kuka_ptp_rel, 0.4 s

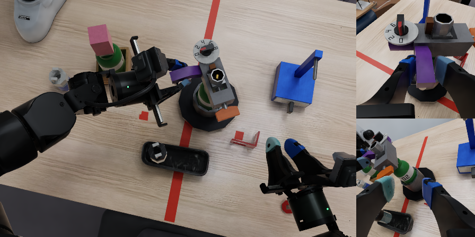R joints -34 42 -7 108 55 13 12, 240 -146 194, 82 47 -35, 23 -81 -54, 35. L joints -41 -40 68 77 -37 -23 -12, 336 39 179, 46 -80 -40, -87 -50 0, 18. Camera 128 11 821, 19 4 -98, 19 -98 0

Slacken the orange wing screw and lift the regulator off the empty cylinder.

R: PTP_REL {A1 4.65, A2 -9.72, A3 -6.49, A4 -7.82, A5 13.03, A6 9.45, A7 0.67}
R: GRIP(36.0)
L: PTP_REL {A1 -0.03, A2 -0.03, A3 0.01, A4 0.11, A5 -0.14, A6 -0.02, A7 0.18}
L: GRIP(0.0)
